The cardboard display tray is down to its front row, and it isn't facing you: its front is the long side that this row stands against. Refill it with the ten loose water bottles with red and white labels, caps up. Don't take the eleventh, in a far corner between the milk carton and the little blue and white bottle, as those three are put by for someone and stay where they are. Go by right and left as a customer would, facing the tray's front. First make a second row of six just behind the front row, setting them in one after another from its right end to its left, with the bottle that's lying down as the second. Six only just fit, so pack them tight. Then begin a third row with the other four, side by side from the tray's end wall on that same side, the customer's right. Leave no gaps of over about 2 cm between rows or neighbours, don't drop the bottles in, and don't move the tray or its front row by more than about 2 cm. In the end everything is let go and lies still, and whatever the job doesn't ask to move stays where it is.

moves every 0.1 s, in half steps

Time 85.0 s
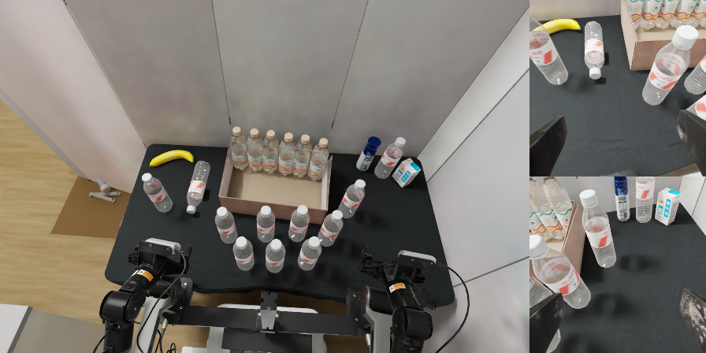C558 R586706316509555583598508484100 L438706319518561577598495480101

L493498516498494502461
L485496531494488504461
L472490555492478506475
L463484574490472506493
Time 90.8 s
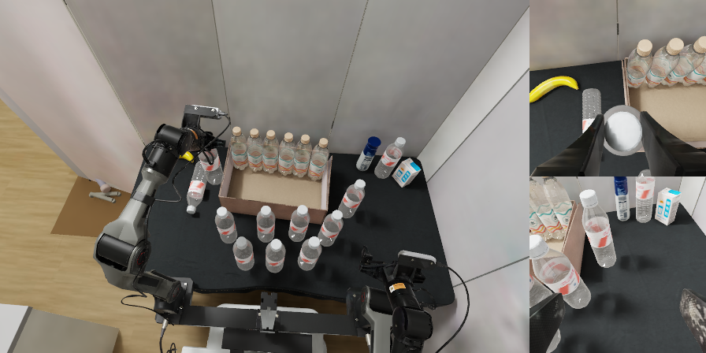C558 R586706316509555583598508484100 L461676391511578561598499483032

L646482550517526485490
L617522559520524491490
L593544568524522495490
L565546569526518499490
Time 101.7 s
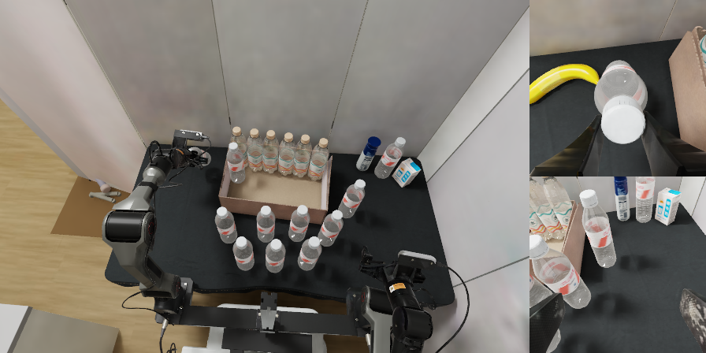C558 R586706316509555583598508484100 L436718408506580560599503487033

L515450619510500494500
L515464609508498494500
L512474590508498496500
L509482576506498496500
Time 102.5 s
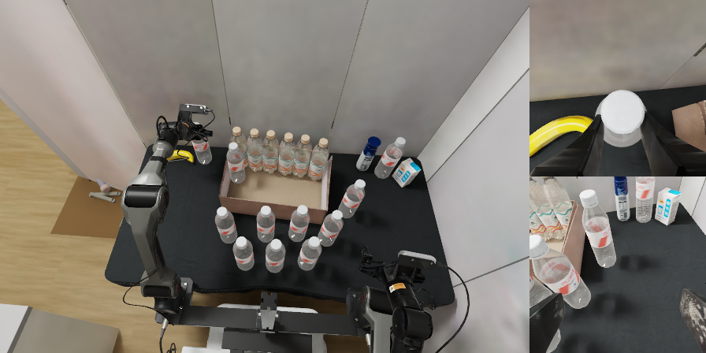C558 R586706316509555583598508484100 L438716432508577564599500488033

L504486504502500500514
L504486504502500500512
L504484504502498500507
L504484502
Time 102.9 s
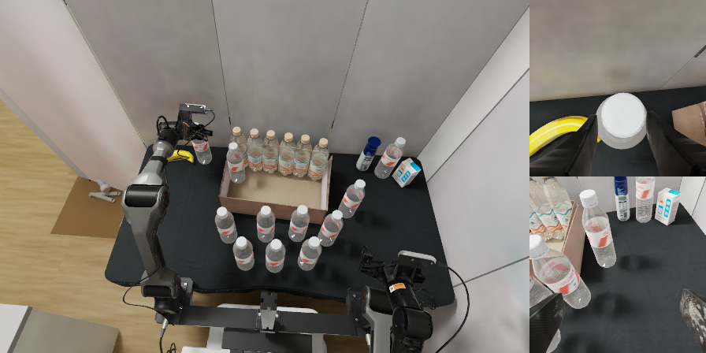C558 R586706316509555583598508484100 L438716433508577564599499489044

L504484502
L504486502
L506486502
L506484502
L506484502
L506484502
L506486500
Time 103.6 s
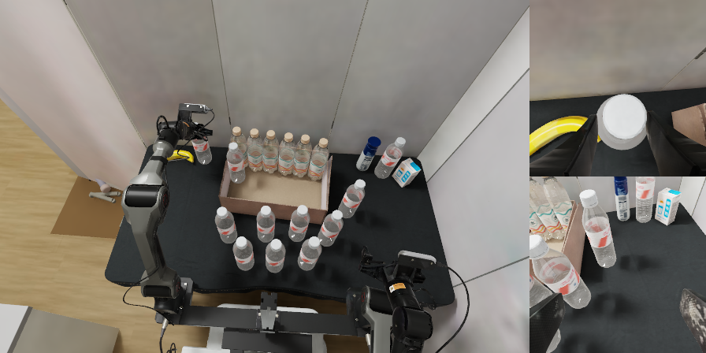C558 R586706316509555583598508484100 L438715433508577564599499489044

L506486500
L506488500
L506488500
L506490500
L506490498
L506490498
L506490498
L506490498
L506490500
L506490500
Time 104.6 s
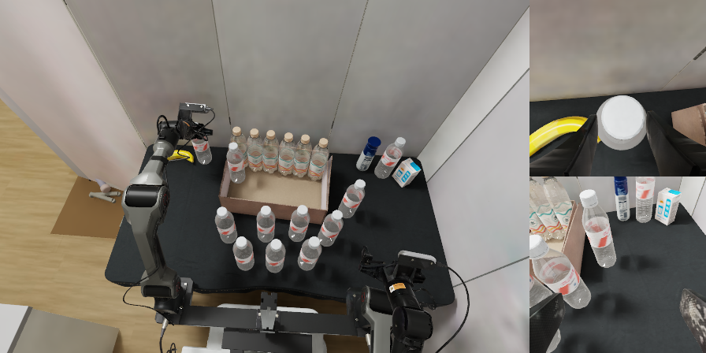C558 R586706316509555583598508484100 L438715433508577564599499489044

L504492500
L502494500
L502494500
L502494500
L502494500
L500494500
L500494500
L500494500
L500494500
L500496500
L500496500
L500496500
R494498506498492500462 L498492502504498500500
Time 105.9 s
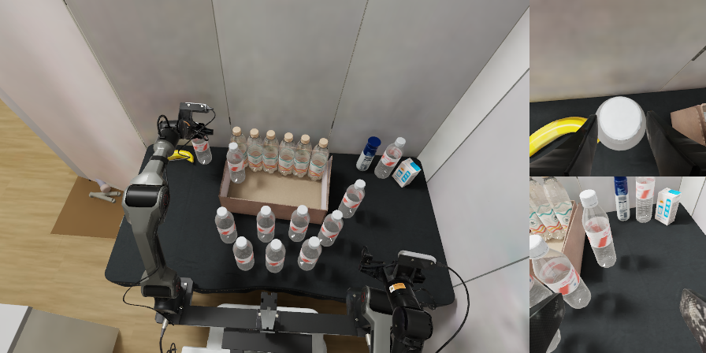C558 R586706316508555583598508485093 L439715433508577564599499489044

R486498511496486498462 L498486506506496500500
R477494521494474498476 L496484508506494500500
R471488529494468496495 L496484510506492500500
R456482540494456496500 L497484512508494500500
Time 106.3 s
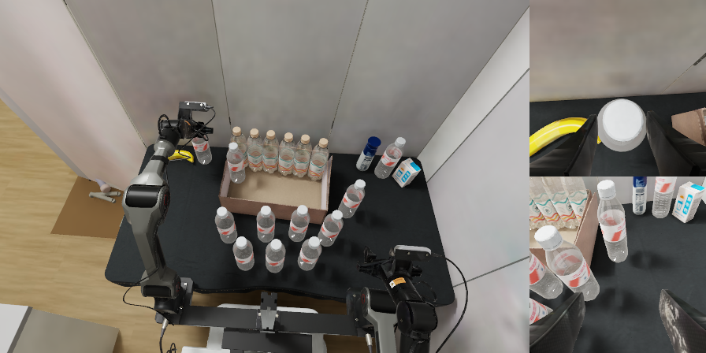C558 R582707318497559581600508498063 L438713433505576565600500492044

R448478548492450494500 L498486510506494500500
R430476555490446494500 L498490508506498500460
R421476562490444492500 L500492506504498500460
R409476564488444493500 L498494506504500502468
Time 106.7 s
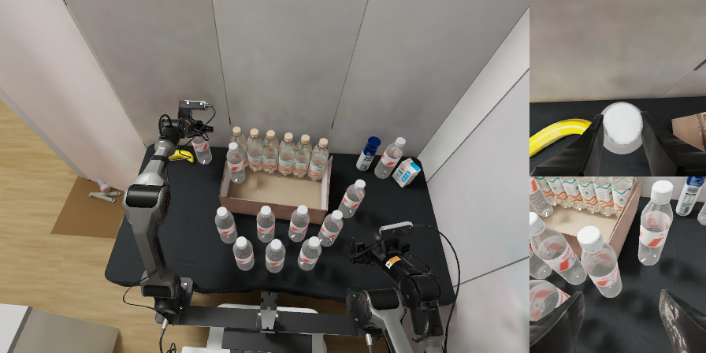C558 R571704326475566571596506528063 L438712434504575566600500494033

R426480545494460494500 L498494506504500500468
R418480548494464492500 L498494506504500500468
R412478554494472490500 L498494506
R399474560493470488500 L498494506
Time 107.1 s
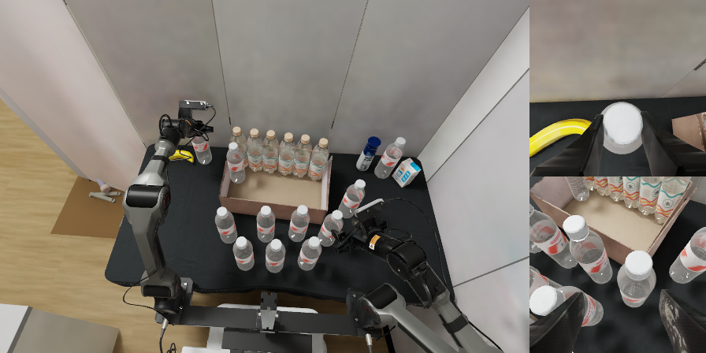C558 R556702333463573558587505549063 L438712434504575566600500494033

R400476554494474490500 L498468510510500500490
R410480548496478490500 L499440514516500499490
R424488539498484490500 L501400514520500499490
R433492535498488492500 L503362512526500499490
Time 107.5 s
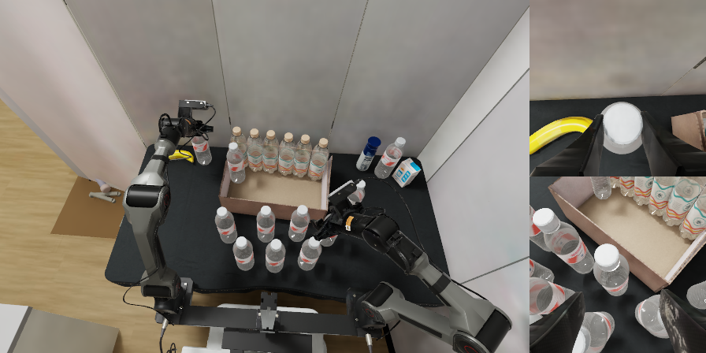C558 R542700340461578550580502560063 L438711433504576564600500494033

R451500528500492494500 L519326485526504499490
R463506524502494498500 L536304456524508499490
R479502517 L551302428520514497490
R489498513 L560312409518516497490
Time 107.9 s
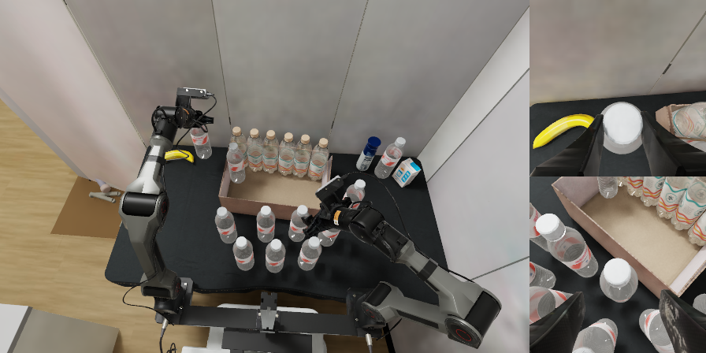C558 R537702343461579547578501562063 L443690425507575565599501489032

R492496510 L566334399516520497490
R494496508 L569348393514520497490
R494496508 L579364388514522497490
R496496506 L587376386514522497490
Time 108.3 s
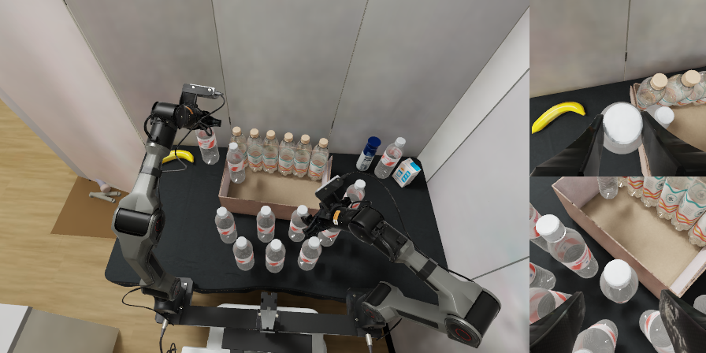C558 R537702343461579547578501562063 L456674407514577562597500477032

R496496506 L608410401514520493490
R496496506 L621440421512518491490
R496496506 L626488460512512489490
R496496506 L628526490514506489490
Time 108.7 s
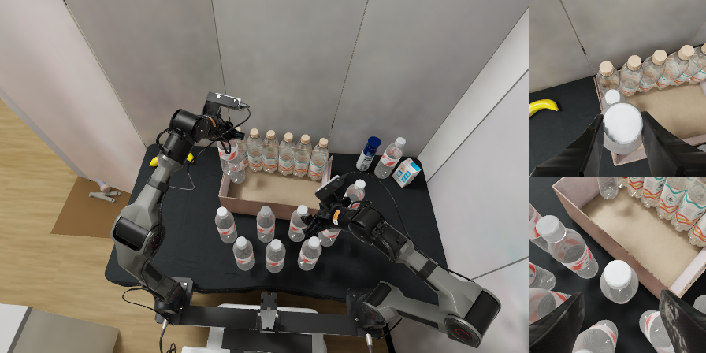C558 R537701343461579548578501562063 L476671394521578559595499468032

R496496506 L615554521520500491490
R496496506 L606566545526498493490
R496496506 L589562556532502493490
R496496506 L575554559534504493490
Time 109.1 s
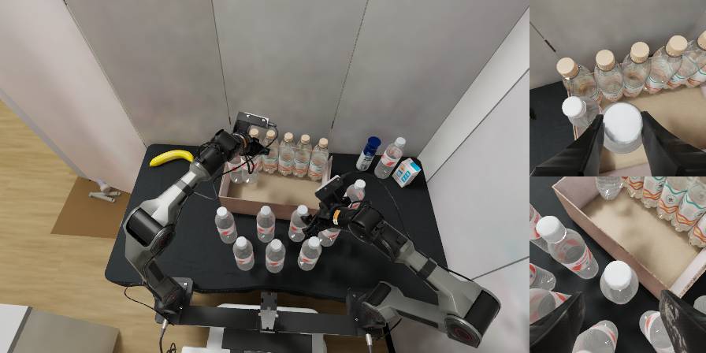C558 R537701343461579548578501562063 L492691397519576562595502469032

R498496506 L551534558532506493490
R498496506 L537518556528508491490
R498498504 L514496555524508491490
R498498502 L496482556522506489490
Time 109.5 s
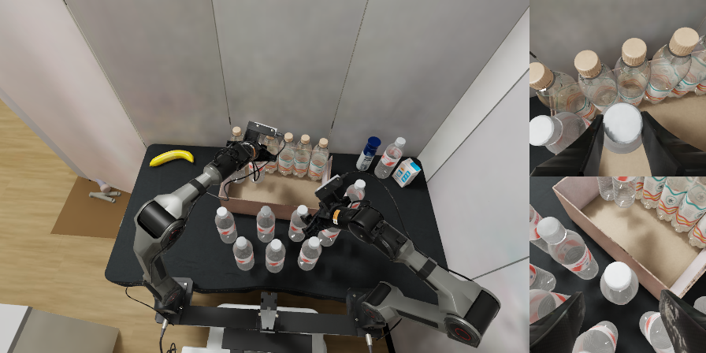C558 R537701343461579548578501562063 L496703403520573566594505467032

R498498502 L482472553520504489490
R498498504 L474466547520504491490
R498498504 L482468535518504491490
L489470530520506493490
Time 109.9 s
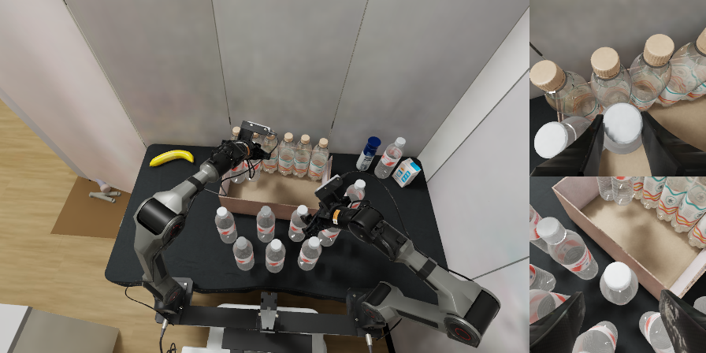C558 R537701344461579548578501562063 L492707407520573566595504468032

R498498502 L497470526518506493490
L499474524518506493490
R498498504 L497482522512504495490
R498498504 L495492520506502496490
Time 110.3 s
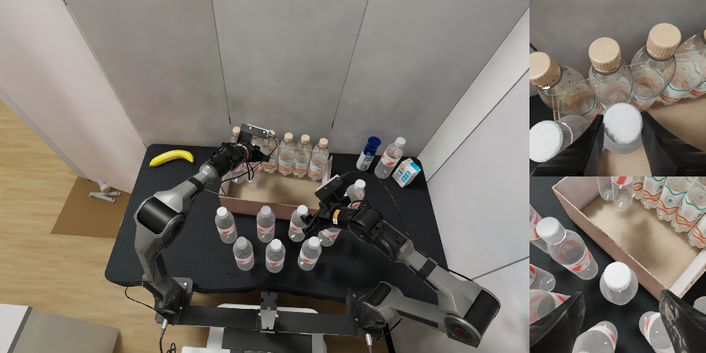C558 R537701344461579548578501562063 L491711407520573565594503467032

R498498502 L493498516502502498490
L491504512498502498490
L492502510498502498514
R498498504 L494500510500502498513
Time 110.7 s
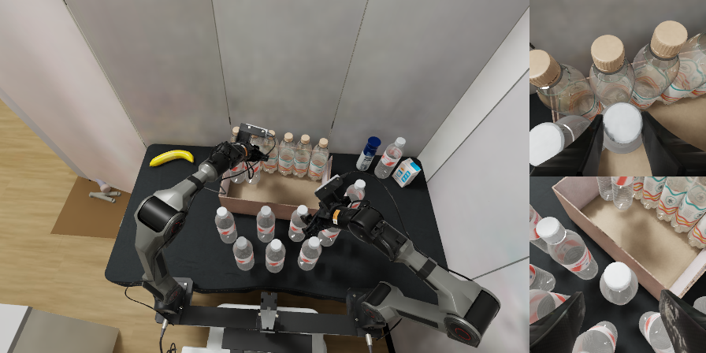C558 R537701344461579548578501562063 L491711408522574564594501466038

R498498504 L496500508500500500511
L496502506
L496504506
L494506504
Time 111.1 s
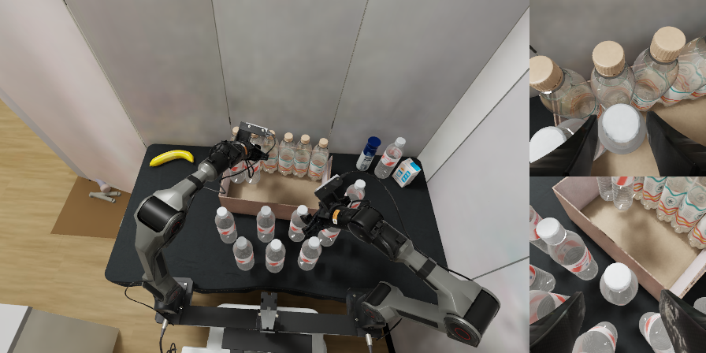C558 R536701344461578548578501562063 L491710409522573564594502466044

L494508504
L494508504
L494508504
L494508504
L494506504
L496504502
hold
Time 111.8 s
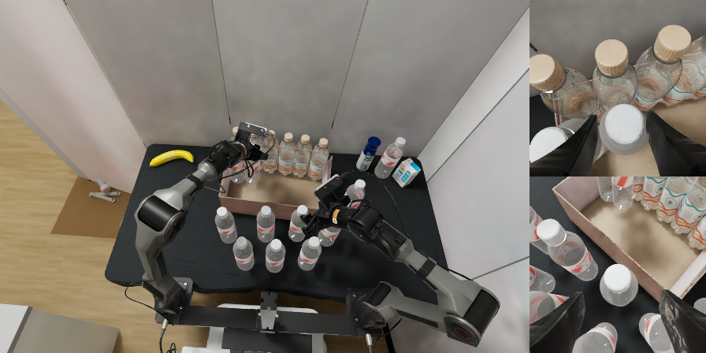C558 R536701344461578548578501562063 L490711409521574564594502467044

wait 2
R492512504 L498484494
R484524511 L495466488
R479538519 L489448468500502500500
R477550521496500498500 L482432449500504500500
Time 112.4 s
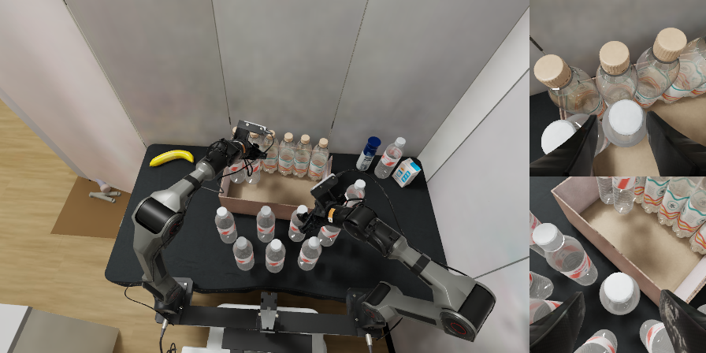C558 R534704347460578549578500563063 L489706407521574564594502467044

R479550519 L468446413498510500518
R483544517 L459474382494514502518
R491534512 L454496360490516504510
R494528510 L454502354490518504500
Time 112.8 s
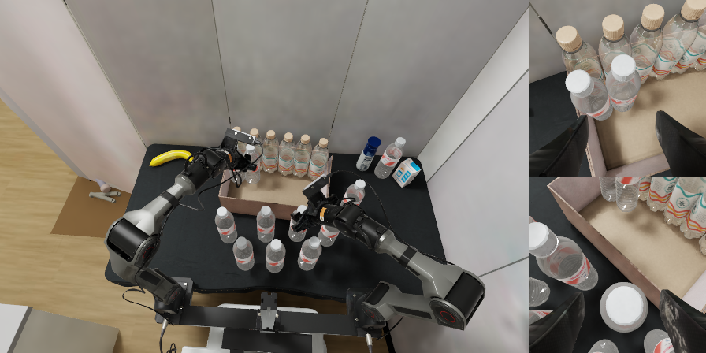C558 R530710349460578548577501564063 L481700389525576561592501461061

R500520506498502498460 L453502352494518504500
R504514502498502498460 L453502350496520502500
R506510500498502498460 L454504356496520502500
R506508498498502500469 L454508362496520502500
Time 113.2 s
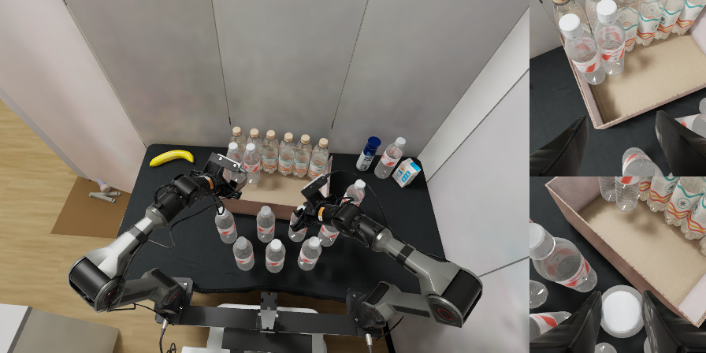C558 R529711350460578548577500564032 L473699365530577557588501452061

R506508498498502500469 L461508376496518502500
R506508498498502500469 L463510388496516502500
R502484504504502504490 L470512405496516502500
R496458508508502510490 L474514419494514502500
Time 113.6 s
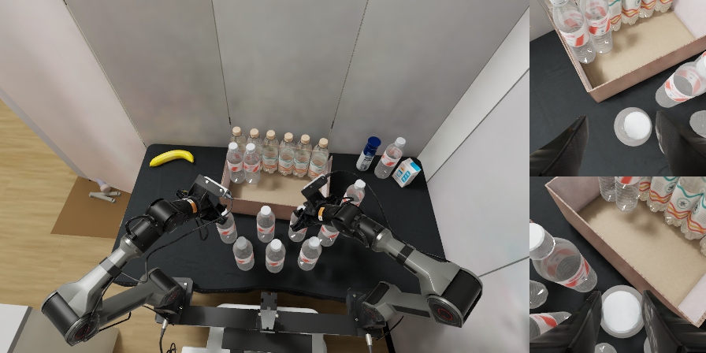C558 R529711350460578548577500563032 L467699348534578553584501445061

R494420510510502510490 L485520443496512502500
R492382510513502511490 L492526460496510502500
R483338513511502514490 L499522478496506500500
R473312515511502516490 L501516486
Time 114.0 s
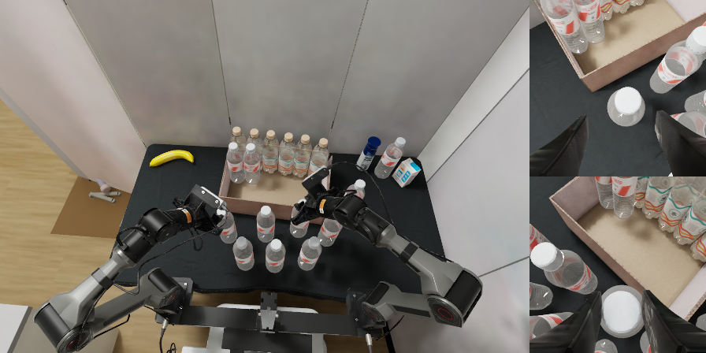C558 R529698352462579548578500562032 L465701342536579550581500442061

R467314521507502516490 L502508492
R465332526503502516490 L500506494
R467368562507506512490 L500506496
R468394593512506507490 L500506496
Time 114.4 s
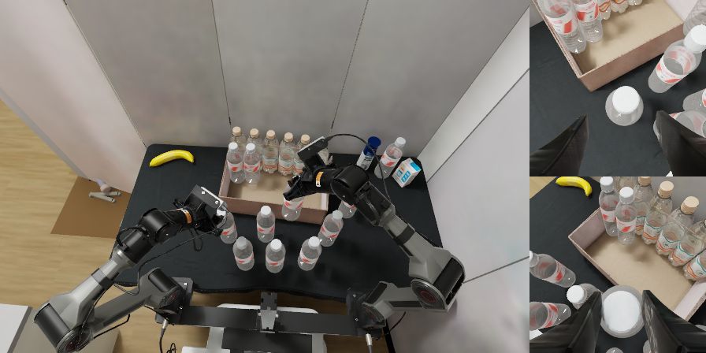C558 R522677359460578549580503560032 L465701342536579550581500441061

R467438626518508505490 L500506496
R468472640518508505490 L500506496
R466510634516506509490 L500506496
R461528626517504511490 L500506496
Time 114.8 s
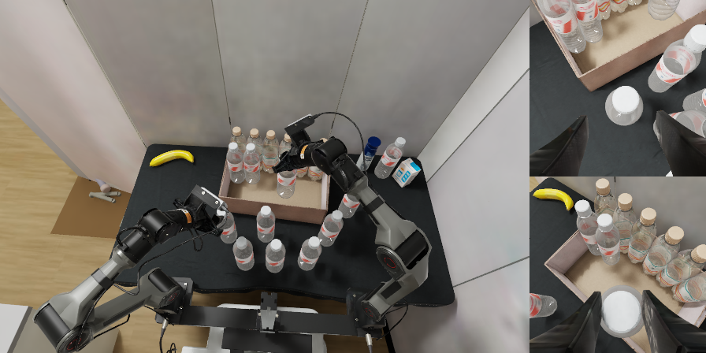C558 R517683381466578552583499556032 L465701342536579550581500441061

R459530612519502517490 L500506496
R454522600521502521490 L500506496
R458504588523502523490 L500506498
R463494578523502523490 L500504498
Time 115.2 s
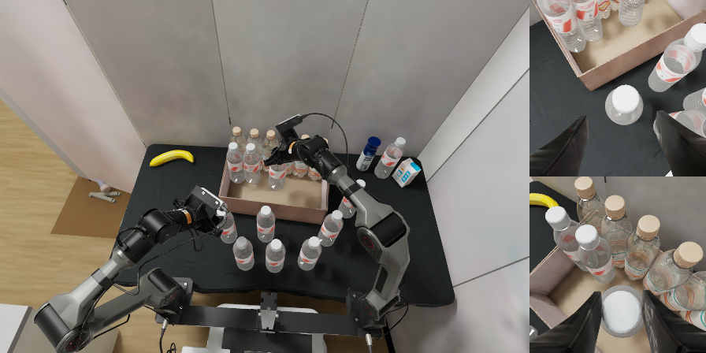C558 R511698397464576554584501554032 L465701342536579550581500441061

R469480565521500519490 L500504498
R471468559521500517490 L500504498
R468452549521500515490 L500504498
R464438544521500517490 L500504498
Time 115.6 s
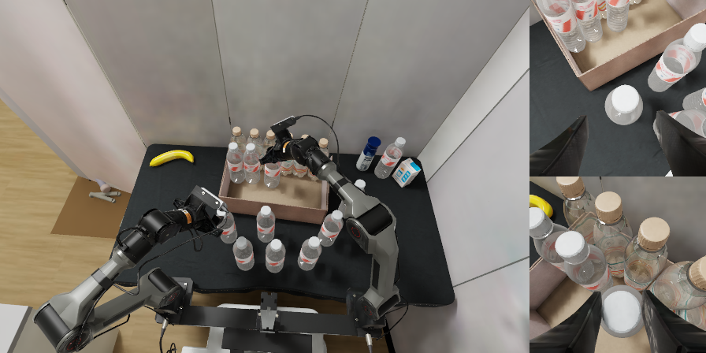C558 R508708404464576554584502554032 L465701342536579550581500441061

R463432534521500517490 L500504498
R465432528521500517490
R473436519521500515490
R477438515519500515490
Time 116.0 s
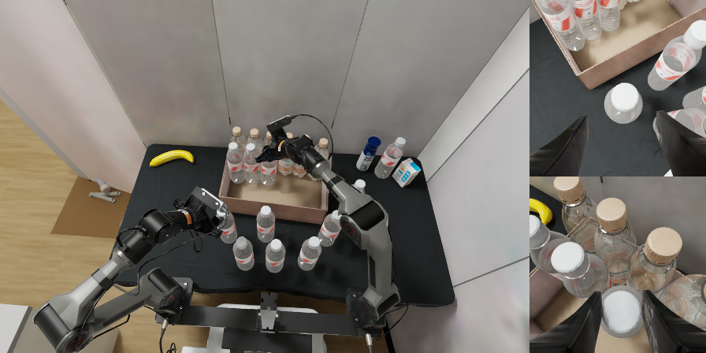C558 R505710407463575554584502554032 L465702341536579549581500441061

R482448511515500511490
R486460509510500510490
R488474507506500506490
R490488502502500500490
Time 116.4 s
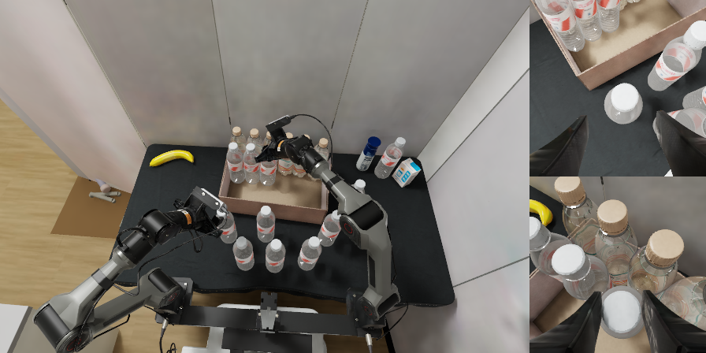C558 R504710408463575555584502554032 L465702341536579549581500441061

R494500500498500496490
R496512496494500492490
R498510496494500494514
R500508494494500496514
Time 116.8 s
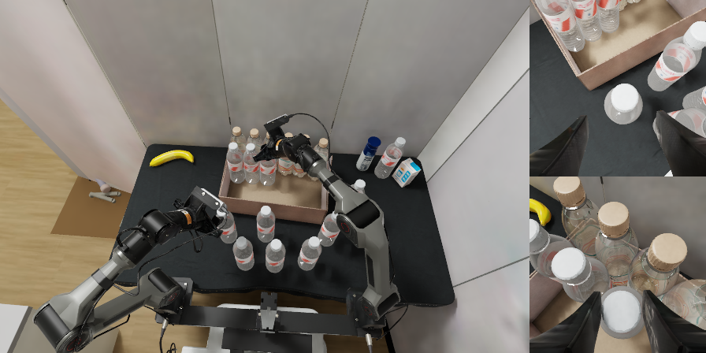C558 R503710408464576554584501554038 L465702341536579549581500441061

R502508492496500496512
R502504492
R502498492
R500498492
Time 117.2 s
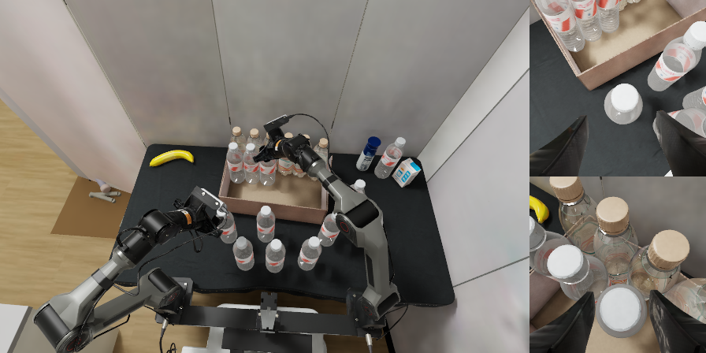C558 R503711408465577554584501554045 L465702341536579549581500441061

R500498492
R500498492
R500498492
R502498492
R502498494
R500498496
